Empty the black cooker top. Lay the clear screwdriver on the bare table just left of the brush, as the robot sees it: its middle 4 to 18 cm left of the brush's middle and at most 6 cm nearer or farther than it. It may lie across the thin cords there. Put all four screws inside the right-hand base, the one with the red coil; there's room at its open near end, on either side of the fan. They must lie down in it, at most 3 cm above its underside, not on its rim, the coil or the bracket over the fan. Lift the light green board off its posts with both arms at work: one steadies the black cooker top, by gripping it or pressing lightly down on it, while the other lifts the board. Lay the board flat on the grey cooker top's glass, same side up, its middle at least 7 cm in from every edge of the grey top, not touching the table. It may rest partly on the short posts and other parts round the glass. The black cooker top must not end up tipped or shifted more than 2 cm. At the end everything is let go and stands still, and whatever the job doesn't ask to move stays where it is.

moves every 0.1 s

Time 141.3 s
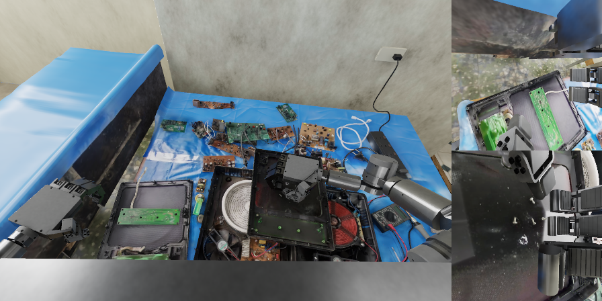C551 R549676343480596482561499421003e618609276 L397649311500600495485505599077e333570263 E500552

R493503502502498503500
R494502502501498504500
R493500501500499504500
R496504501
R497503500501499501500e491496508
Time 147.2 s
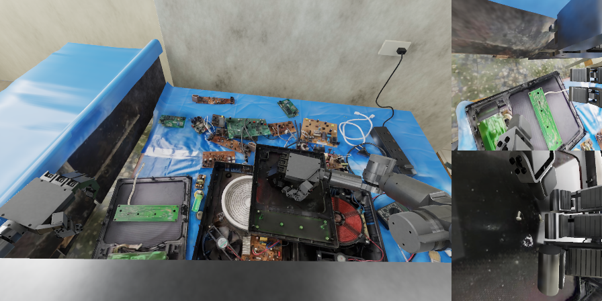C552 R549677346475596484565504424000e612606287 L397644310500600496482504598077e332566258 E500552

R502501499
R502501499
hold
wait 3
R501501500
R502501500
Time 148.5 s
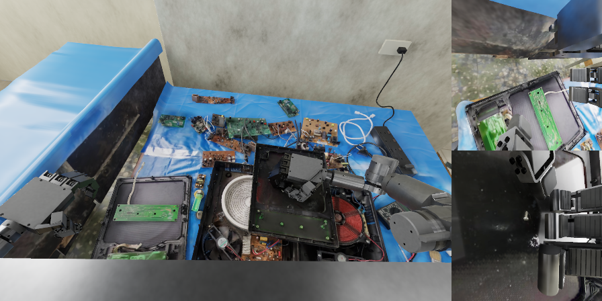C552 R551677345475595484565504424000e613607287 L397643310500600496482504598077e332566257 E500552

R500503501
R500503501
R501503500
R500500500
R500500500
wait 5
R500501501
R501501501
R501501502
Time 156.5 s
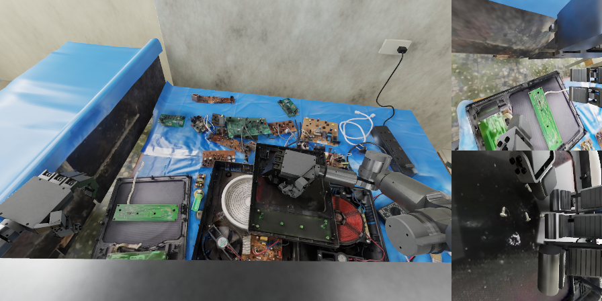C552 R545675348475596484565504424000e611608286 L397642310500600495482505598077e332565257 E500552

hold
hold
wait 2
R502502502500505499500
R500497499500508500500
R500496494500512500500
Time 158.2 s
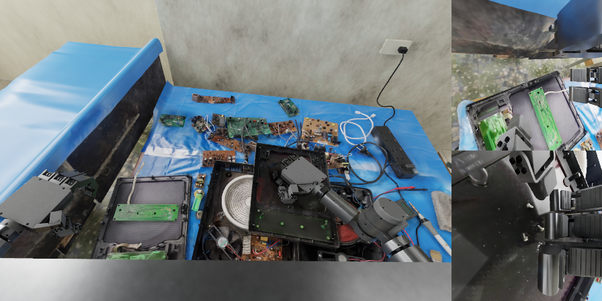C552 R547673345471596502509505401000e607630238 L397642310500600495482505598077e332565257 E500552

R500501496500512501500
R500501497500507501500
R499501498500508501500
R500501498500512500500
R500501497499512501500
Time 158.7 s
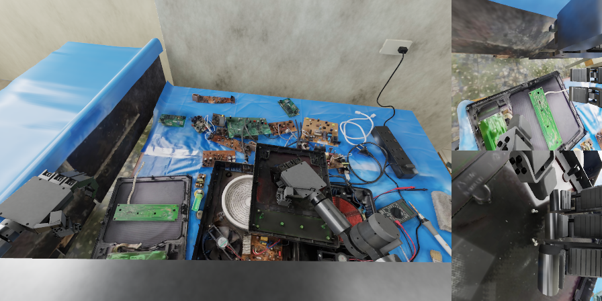C552 R546673344471595508491505401000e595630229 L397642310500600495482505598077e332565257 E500552

R500502498499506501500
R500503499
R500502500
R500502499
R500503499e491499498
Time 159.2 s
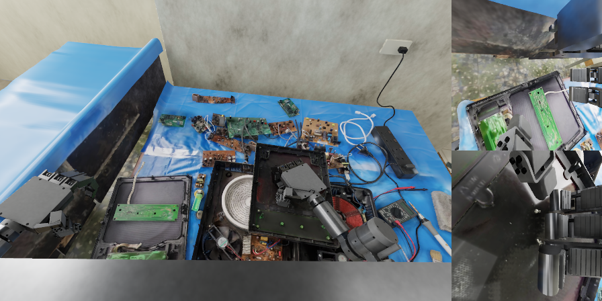C552 R547674343471595508487505401000e591629226 L397642310500600495482505598077e332565257 E500552

R500503500500501500500e491499499
R499503500
hold
hold
hold
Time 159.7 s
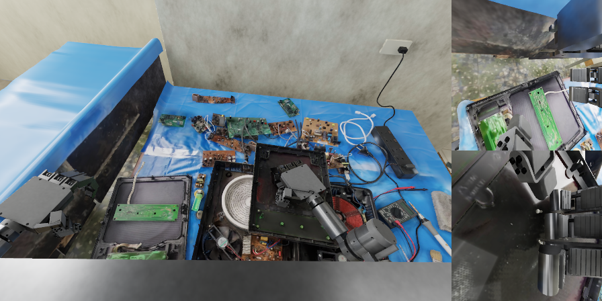C552 R547675343471595508487505401000e588629226 L397642310500600495482505598077e332565257 E500552

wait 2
R501500499
R501500498
R501501497
R501501497
R501501497
R500501498
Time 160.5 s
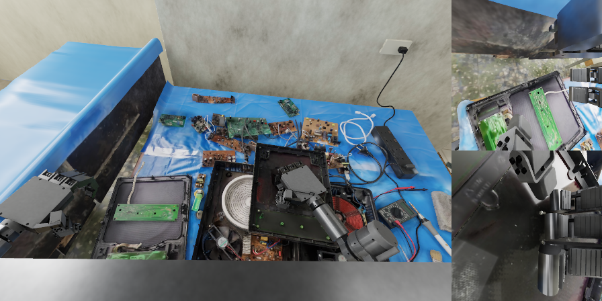C552 R547675342471595508487504401000e588629225 L397642310500600495482505598077e332565257 E500552

R500501498
R501500498
R501500498
R501500498
R501501498
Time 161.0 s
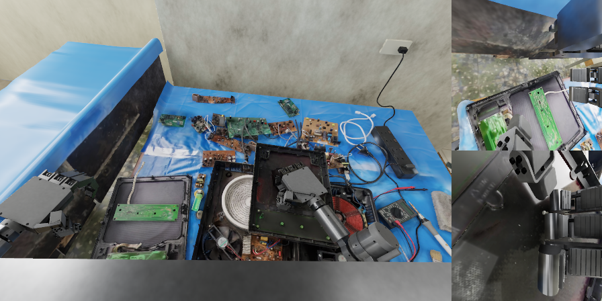C552 R547675341471595508487504401000e588629224 L397642310500600495482505598077e332565257 E500552

R500501498
R500500497
R501500497
R501500498
R501501498
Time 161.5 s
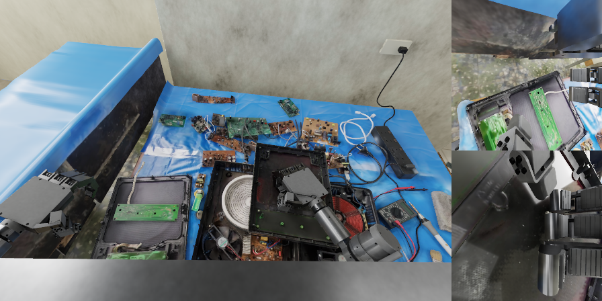C552 R547675340471595508486504401000e588628223 L397642310500600495482505598077e332565257 E500552

R501501498
R500500498
R501500498
R501501497
R501501497
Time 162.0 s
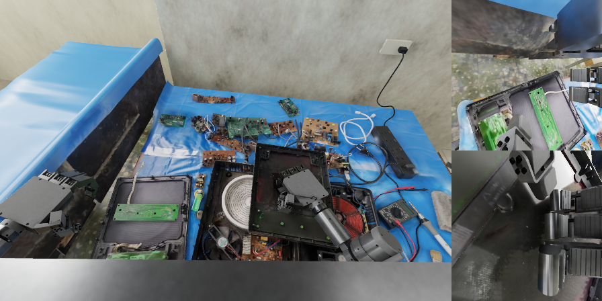C552 R548676338471595508487504401000e588628222 L397642310500600495482505598077e332565257 E500552

R501500498
R500500498
R500500498
R501501498
R501501498
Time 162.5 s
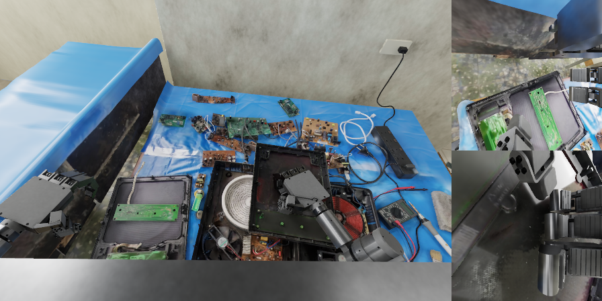C552 R548676337471595508487504401000e588628221 L397642310500600495482505598077e332565257 E500552

R501500498
R500500497
R501500497
R501501497
R501501498
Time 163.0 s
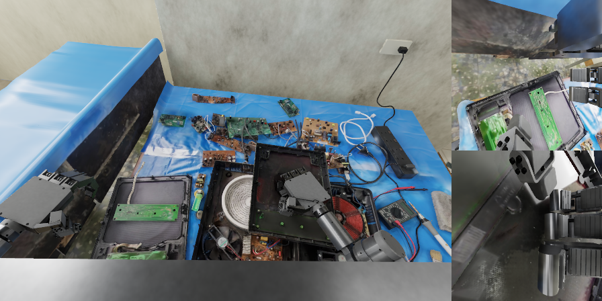C552 R548676336471595508487504401000e588628220 L397642310500600495482505598077e332565257 E500552

hold
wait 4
R500501499
R501501498
R501501499
R500502499
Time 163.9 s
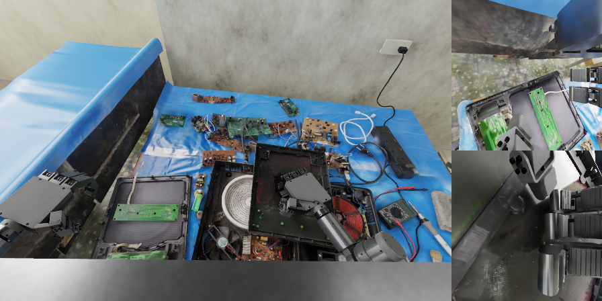C552 R549676336471595508487505401000e588628219 L397642310500600495482505598077e332565257 E500552

R500502499
R500502500
R500502500
R500502500
hold
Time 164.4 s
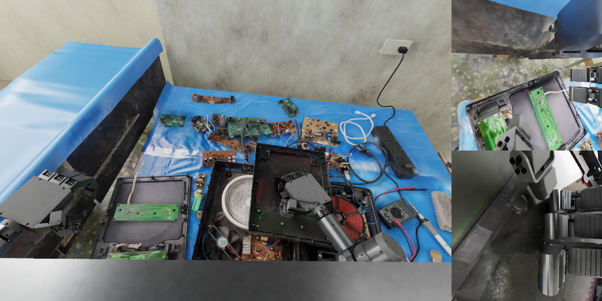C552 R549677335471595508487504401000e587627219 L397642310500600495482505598077e332565257 E500552

hold
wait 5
R499502500
R499502500
R500502501
hold
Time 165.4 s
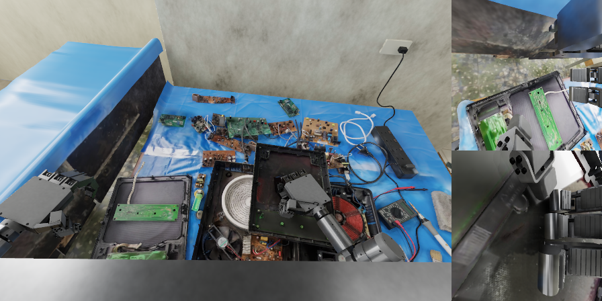C552 R549678335471595508487504401000e586627220 L397642310500600495482505598077e332565257 E500552

hold
R500502500
hold
hold
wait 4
R500499500
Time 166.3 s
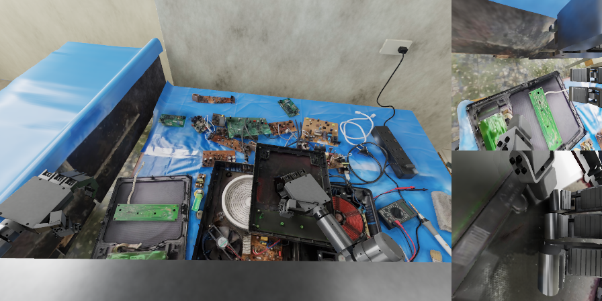C552 R549678336471595508487504401000e586627220 L397642310500600495482505598077e332565257 E500552

R500498500
R500498500
R500498500
R500497500
R500497500
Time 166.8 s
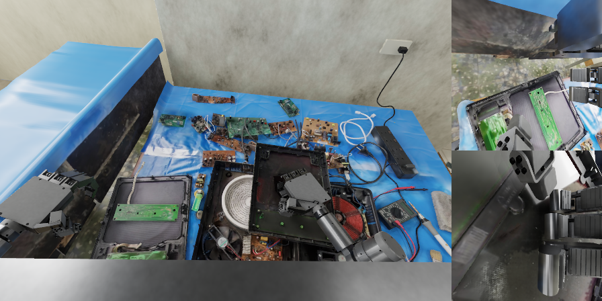C552 R548676336471595508486504401000e587628220 L397642310500600495482505598077e332565257 E500552

R500496500
R501496500
hold
hold
hold
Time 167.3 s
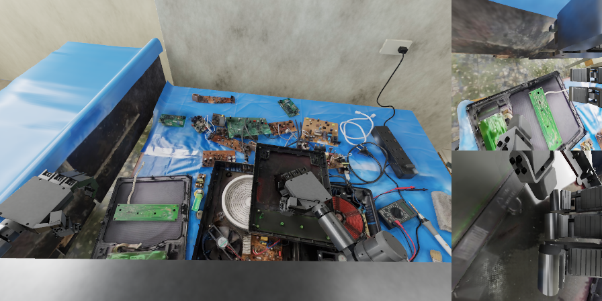C552 R549675336471595508486504401000e589628219 L397642310500600495482505598077e332565257 E500552

hold
R499501501
R499502502
R499502503
R499501503
R499501502
R499502502
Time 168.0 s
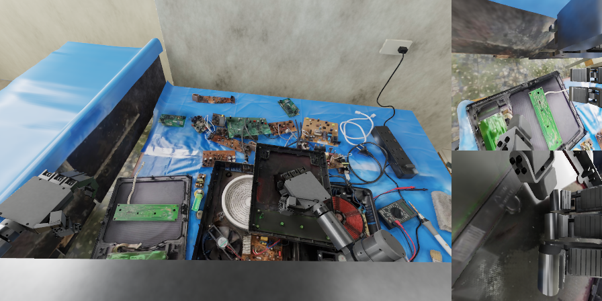C552 R548676336471595508487504401000e588628220 L397642310500600495482505598077e332565257 E500552

R499502502
R498501502
R499501501
R500501501
R500502501
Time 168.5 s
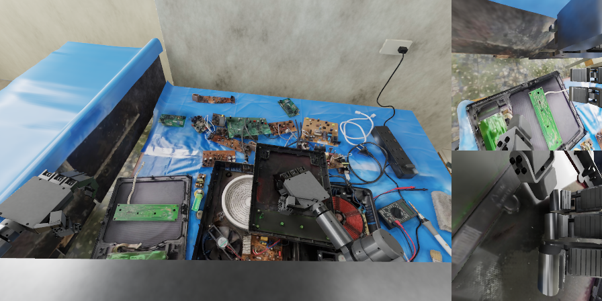C552 R548676337471595508487504401000e587628221 L397642310500600495482505598077e332565257 E500552

R499502501
R499503500
R500503500
R500502500
hold
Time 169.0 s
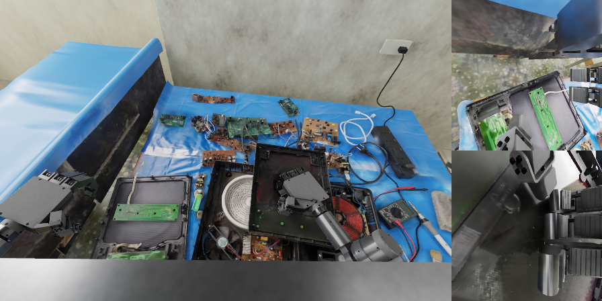C552 R548677337471595508487504401000e586628221 L397642310500600495482505598077e332565257 E500552

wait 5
R500502500
R500502501
R500502501
hold
hold
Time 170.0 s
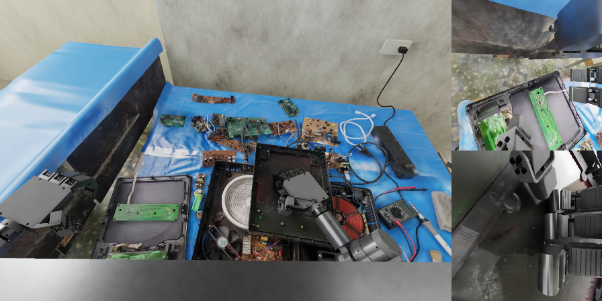C552 R548677337471595508487504401000e586628222 L397642310500600495482505598077e332565257 E500552

R500502500
R500502500
hold
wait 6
R500501500499500503500
R500501500498500506500
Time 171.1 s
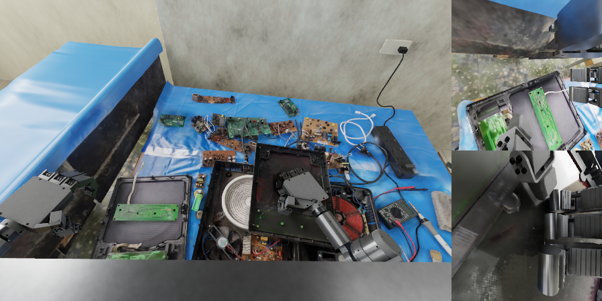C552 R548677338468594507486503401000e586628222 L397642310500600495482505598077e332565257 E500552

R500501500499500503500
hold
hold
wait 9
R500501500499500501500
R500502500499500502500
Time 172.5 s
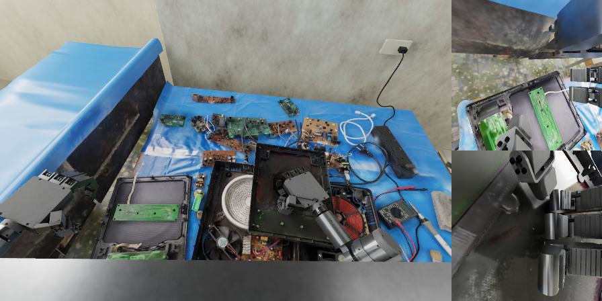C552 R547677338465594507486502401000e586628223 L397642310500600495482505598077e332565257 E500552

R501503500
hold
hold
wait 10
R500501500500500500504
hold
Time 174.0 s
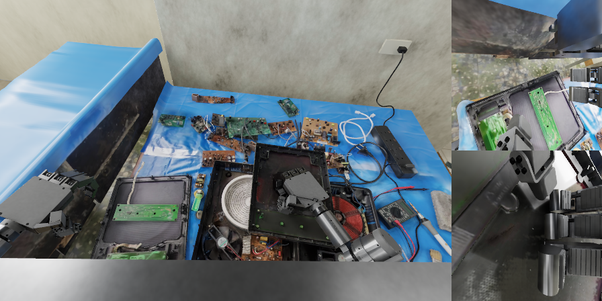C552 R547677338464593507487502401000e586628223 L397642310500600495482505598077e332565257 E500552

hold
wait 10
R501500500501500500490
R501499500
R500499500501500499500
hold
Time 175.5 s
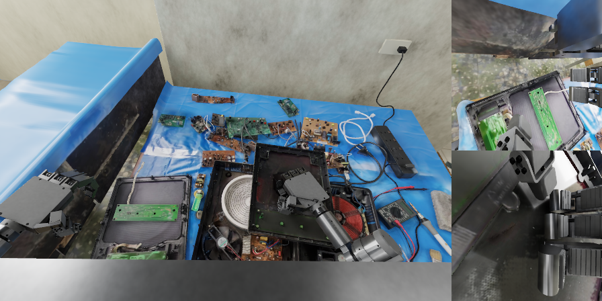C552 R547677338465593508487503401000e585628223 L397642310500600495482505598077e332565257 E500552

R500500501
hold
R499500502
R499501502
R499501502
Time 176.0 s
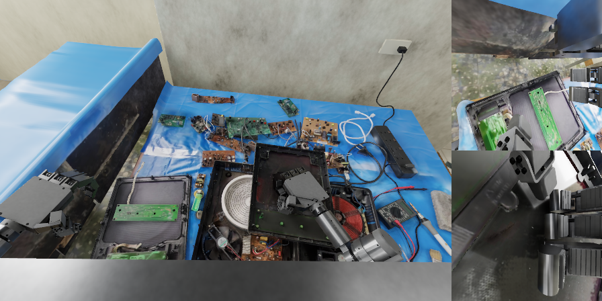C552 R547677338465594508487503401000e585628224 L397642310500600495482505598077e332565257 E500552

R499500502
R499500502
hold
R500501502
R500501502
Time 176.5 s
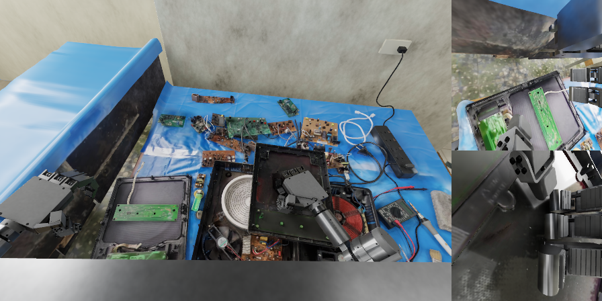C552 R547677339465594508487503401000e585628224 L397642310500600495482505598077e332565257 E500552

hold
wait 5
R500500501
R500499501
R500498500
R500498500
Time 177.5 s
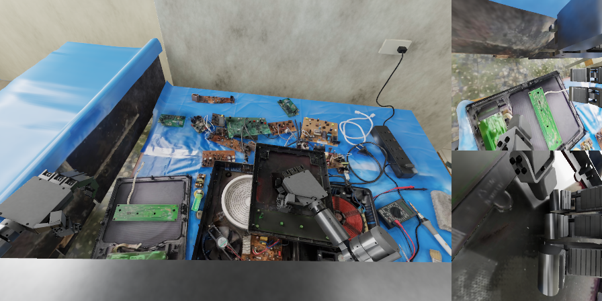C552 R547677339466594508487503401000e585628224 L397642310500600495482505598077e332565257 E500552

R500497501
R500497500
R500497500
R500497500
hold
